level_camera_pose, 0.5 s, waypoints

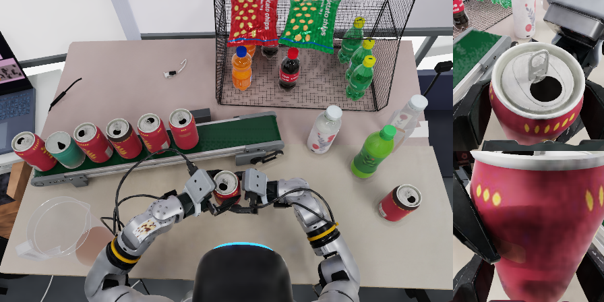R -34 743 285, -96 27 10, 9 -7 99, 66. L -27 693 284, 79 33 51, 53 4 -85, 66. Camera 853, -4 88 47, 100 4 0
R492686321404527510509493599066 L493673321579533551553504415066

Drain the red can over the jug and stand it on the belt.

R491686321404526510509493599082 L494673321579533551553504415050
